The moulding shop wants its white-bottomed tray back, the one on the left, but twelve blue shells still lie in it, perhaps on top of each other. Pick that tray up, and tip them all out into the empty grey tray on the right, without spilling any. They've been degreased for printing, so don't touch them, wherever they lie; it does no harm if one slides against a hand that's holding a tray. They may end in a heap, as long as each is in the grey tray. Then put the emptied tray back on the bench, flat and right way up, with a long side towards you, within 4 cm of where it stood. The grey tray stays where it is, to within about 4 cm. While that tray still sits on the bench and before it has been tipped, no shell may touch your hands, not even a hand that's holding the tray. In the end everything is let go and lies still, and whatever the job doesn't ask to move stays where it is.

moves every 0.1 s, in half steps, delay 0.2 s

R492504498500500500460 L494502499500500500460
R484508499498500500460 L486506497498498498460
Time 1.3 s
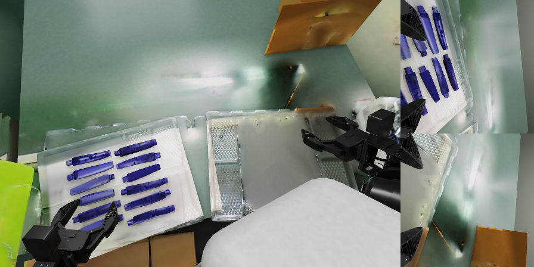C569 R586665325463559572589502545093e597653206 L425663266505559581600501493093e462624140

R462516496496500501460 L470514496496496497460e462488496
R446520495496500501460 L458516495495494497460e449484498
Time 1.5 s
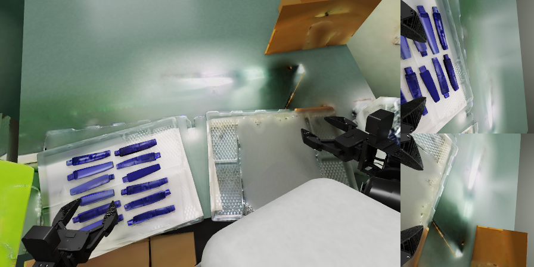C569 R586666325463559572590502545080e596653206 L425664265505559581600501493080e461624140

R420528490494500501473e494502499 L441528488491494496474
R407536487489500502483e491502502 L431532490489492494485
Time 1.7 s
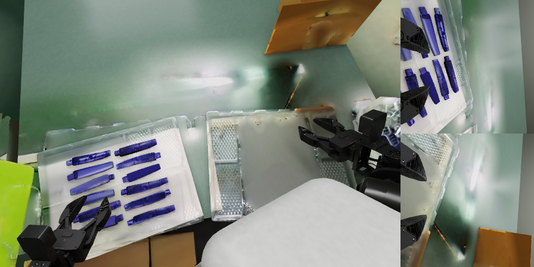C569 R582667325464560571590503544052e596653206 L422665265505560580600499495051e458624140

R388542481487496502493 L418536489489488492494
R379544483487498502500 L410536492489488492500e438506524
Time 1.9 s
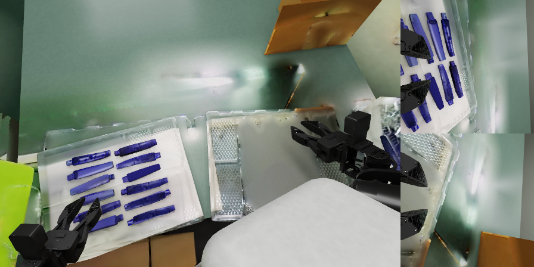C569 R577670325465561571591503542037e595653206 L418667264505562579600497496036e454623141

R370546477485498503500 L408542489490488490500e436502526
R372544478485498503500 L409542487487488491500
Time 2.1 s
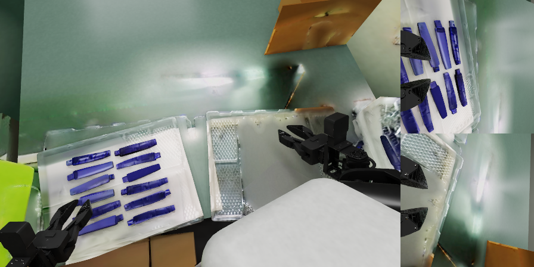C569 R564676322465566567591506542031e591654207 L408672263504566575600493502031e447625144

R372542476485498503500 L415544489488488489500
R373544472483500503500 L416542493489488492500
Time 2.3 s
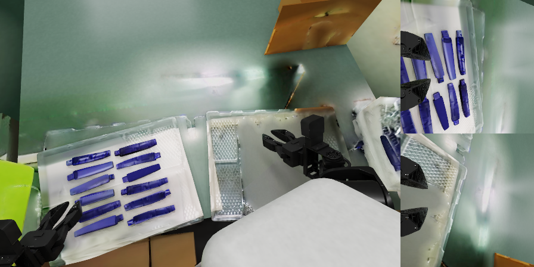C569 R552681320465569563591508541031e586656209 L399677261503569573599489506031e441626146

R379544471481500502500 L418546491488488489500
R382548468477502501500 L422548490488488489500
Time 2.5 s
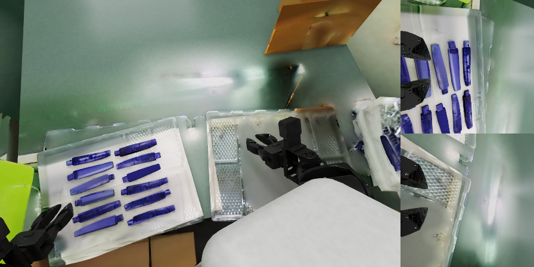C569 R539685317464572559591511541031e581656211 L390681260502572570598486511031e435626150

R373552462473504501500e492508570 L422548490488488489500
R358554455469504500500e489506575 L426550491488490489500
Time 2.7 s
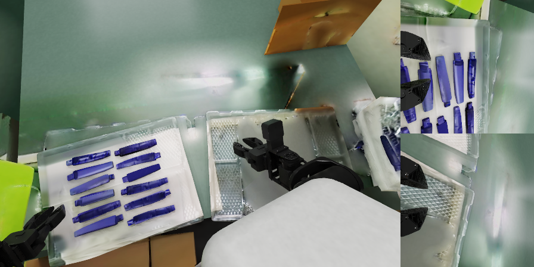C569 R530689315464574556590514540031e580657213 L382686259502574567597483516031e430626154

R352556443465504501500e484504578 L430548492490490490500
R354560435461504500500e476500577 L436548493489488492500
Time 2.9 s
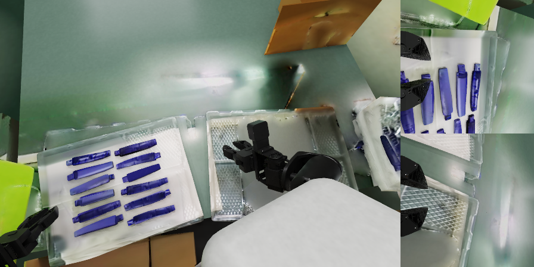C569 R523692314464576554591515539031e580657216 L377690258502577564596480520031e426626157

R378556436465502499500e477498565 L446542493489490492500
R408542451476498497500 L454538495491492492500
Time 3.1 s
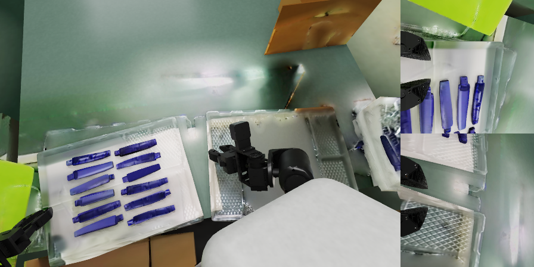C569 R507697309464581546592521534031e578658224 L368696257503579561594477525031e420626162

R439526469484498499500 L464530497493494494500
R448516475487498502500e491496533 L474524497495496495500
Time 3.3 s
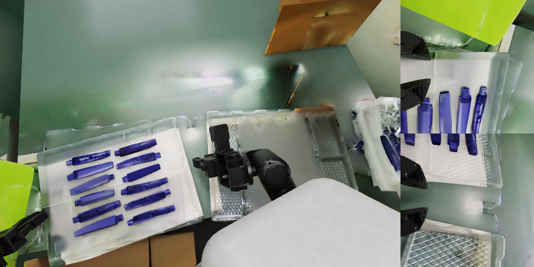C569 R498701304464586537592524532031e576658229 L364699256503581559593476528031e417626165

R468512485492500498500e502496529 L482516498496496497500
R482510490496500497500 L488512500
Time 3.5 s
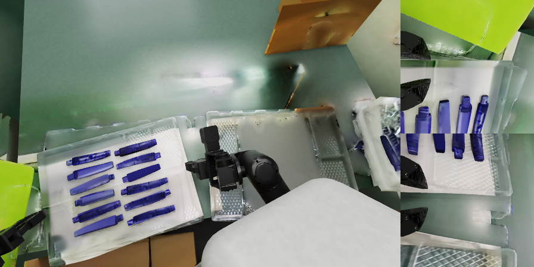C569 R490704299464588531592527530031e574657233 L359703256504583556591474532031e414625169

R491504496 L494506501
R496502497e507500507
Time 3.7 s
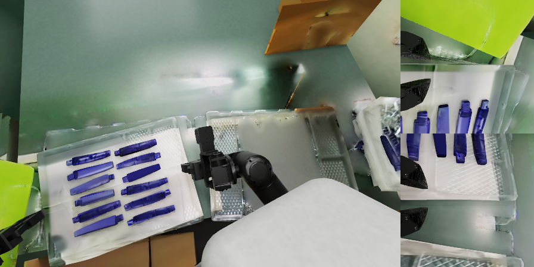C569 R487705298465589529592527529031e574657235 L358704255504583555591474533031e413625170

Re507500507
hold
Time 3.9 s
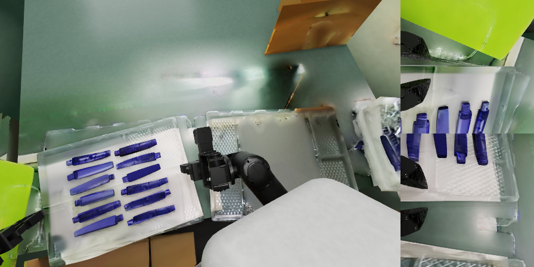C569 R486706298465589529592527529031e574657236 L357705255504583555591474533031e413625171

hold
hold
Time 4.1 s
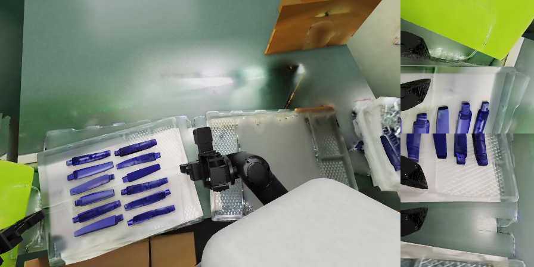C569 R486706298465589529592527529031e574657236 L357705255504583555591474533031e413625171

R503502507 L498502508
R505508515500502500500 L499508516498496500500
R501518515e523496529 L500516518
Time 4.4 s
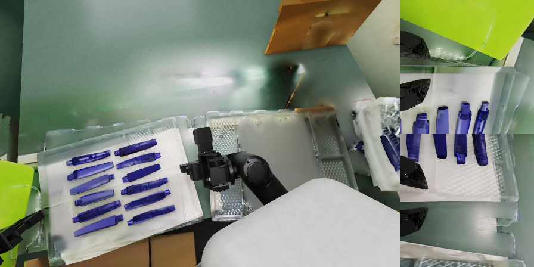C569 R486706298465589529592527529031e574657236 L357705256504583555591474533031e413625171

R498522512e527494536 L503518517
R494522507 L502518511
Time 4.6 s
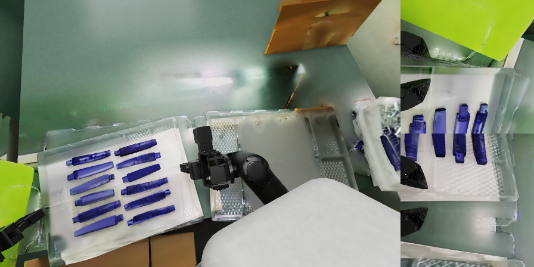C569 R486707299465589529592527529031e574657237 L357706257503584555590474535031e413626172

R493518505 L500516510
R497514505 L500512508
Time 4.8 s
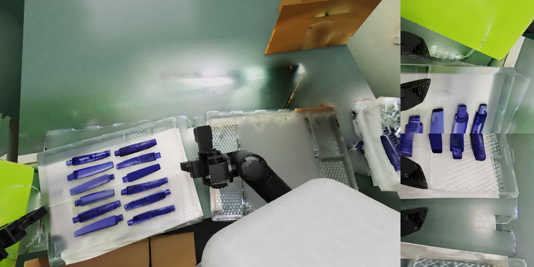C569 R486709300465589529592527527031e578656241 L357708259503584555590474535031e413627174

R495512503e522492533 L501512506
R493514505e525490538 L500514508
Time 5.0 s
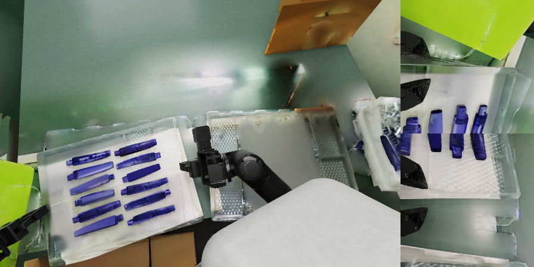C569 R485711301465589529592527528031e578656242 L357710260503584555590474535031e412627175

R497518505 L500516508
R495514503 L501512506
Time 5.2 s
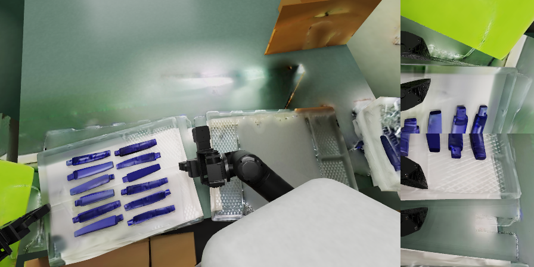C569 R485712301465589529592527527031e579655245 L357711261503584555590474535031e412628176

R500512502 L501510506
R502514498e516492524 L502512502
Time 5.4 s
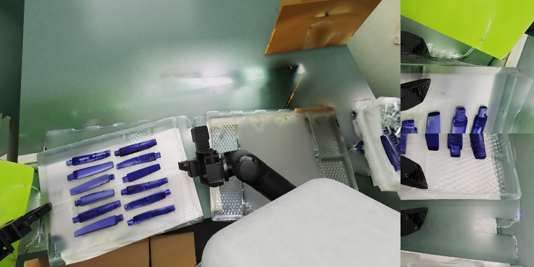C569 R484713302465589529592527528031e580654247 L357712261503584555590474535031e412628177

R503514496e516492522 L503510496
R507514495 L506510493
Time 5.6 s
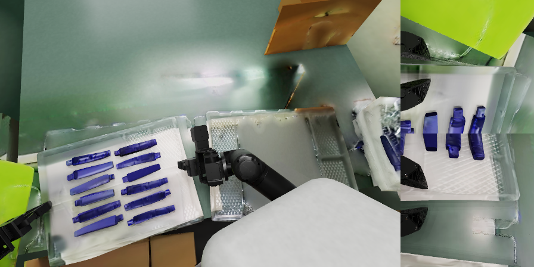C569 R483713303464589530592528528031e580654248 L357712263503583555590474535030e412628178

R509514494 L506510491
R509512494 L506510491
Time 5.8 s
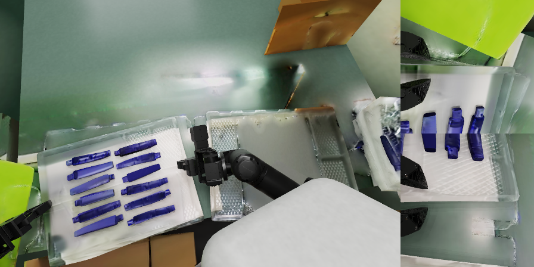C569 R483713303464588530592528528031e582653250 L357712263502583556590474534030e412628178

R500500500500500500500 L500500500500500500500
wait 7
R502502500500500500469 L500502500500500500470
R500502500500500500469 L500500500500500500470
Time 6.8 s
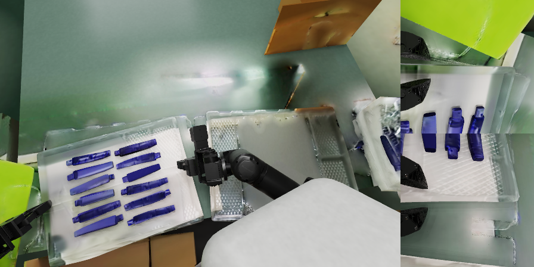C569 R483713303464588530592528528031e582653250 L357712263502583556590474534030e412628178

R500500498500500500478 L500500500500500500479
R504502501500500498488 L495500497500500502488
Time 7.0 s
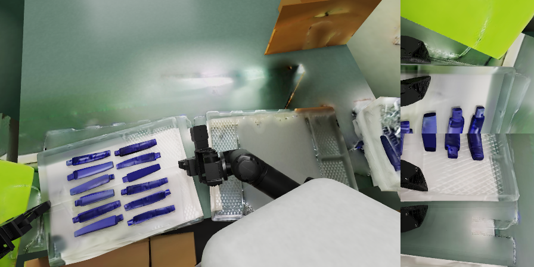C569 R483713303464589530592528528022e582653250 L357712263502583556590474534021e412628178

R504502501500500498488 L495500497500500502488
R504502501500500498488 L496500497500500502488
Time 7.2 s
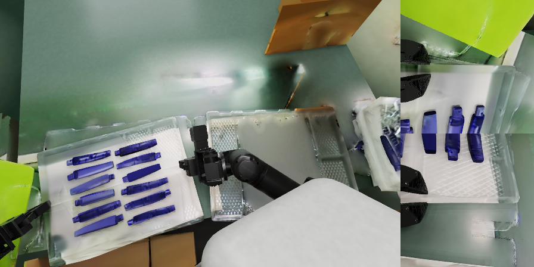C569 R482713303464588530592528528012e582653250 L357712264503583556590473534013e412629178

L496500497
L496500497
R500496502 L500496502
R498490502 L503492505
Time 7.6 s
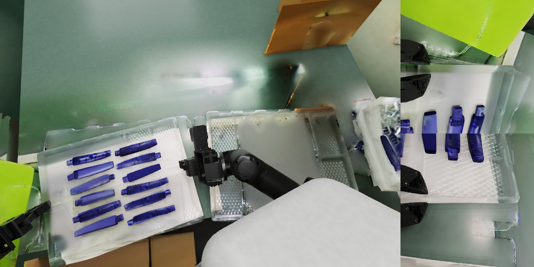C569 R482713303464588530592528528012e581653250 L357712264503583556590474534014e412629178

R493478505499500504490 L511482515500500498490
R486466507e507490526 L518472524
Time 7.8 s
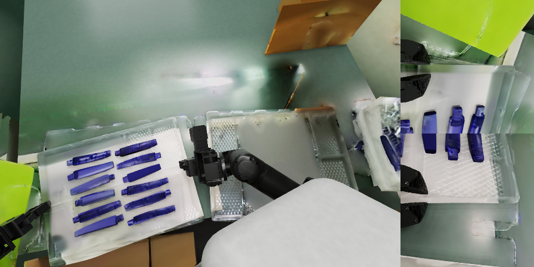C569 R482713302465589529592527528012e581653251 L357712264503583555590474534014e412629178

R479454512501500506490e505486536 L523462535505502495490
R473448511500496508490 L528458541506502493490
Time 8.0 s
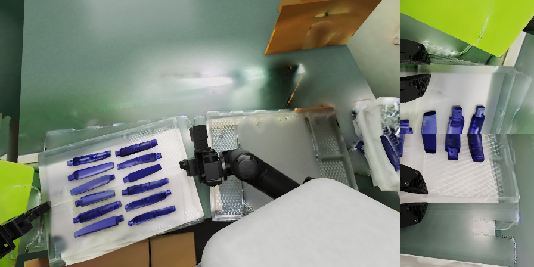C569 R483712302465589529592527527012e581653252 L358711264502584554590475535014e412629178

R472450507500496508490 L533462537506504493490
R473452503500496510490 L535464538506506493490
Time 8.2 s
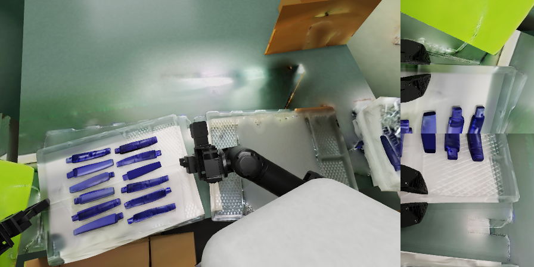C569 R483710304465589529592527527012e582652254 L358708265502584554590475536014e412629178

R470460496498496510490 L532474531506504491490
R471466494498496510490e505486527 L531480527506504491490
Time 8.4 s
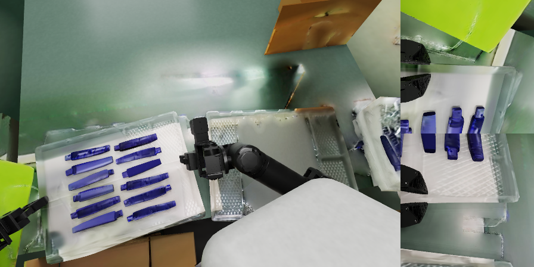C569 R483707306466589530593527527012e582651256 L358705267502584554590475536014e412628179

R469474490498496510490e505488524 L532488521506504491490
R470480486500494508490 L533492519506506493490
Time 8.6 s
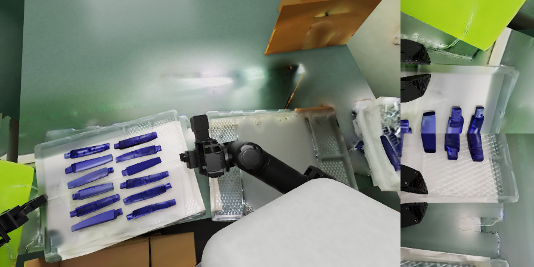C569 R484704307465589530593527527012e583650258 L359703268501584554590475536014e411628180

R471482484498494508490 L531494517506506493490
R471482484498496508490 L531496517506504491490
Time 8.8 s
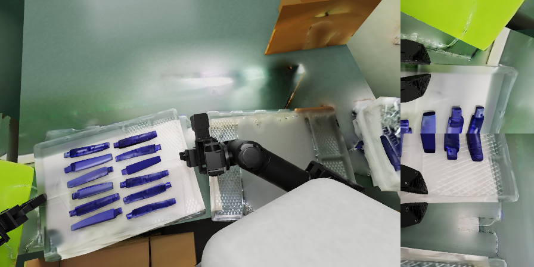C569 R484704308465589530593527527012e584649260 L359702269501584554590475536014e411628180

R471482484498496510490 L531496517506504491490
R471482484498496510490 L531496517506504491490
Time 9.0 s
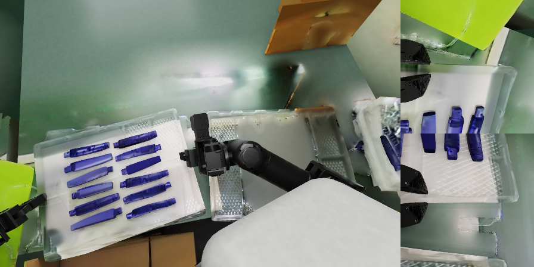C569 R484704308465589530593527527012e584649260 L359702269501584554590476536014e411628180

R469482483498496510490 L531496517504504491490
R471482484498496508490 L531496517504504491490
R471482484498496508490 L531496517506506491490
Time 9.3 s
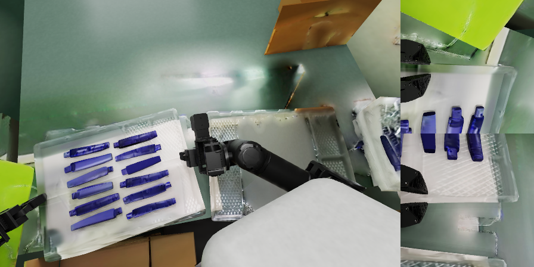C569 R484704308465589530593527527012e584649260 L359702269501584555590475536014e411628180

R469482483498494510490 L531496517506506491490
R469482483498494510490 L532496515504504491490
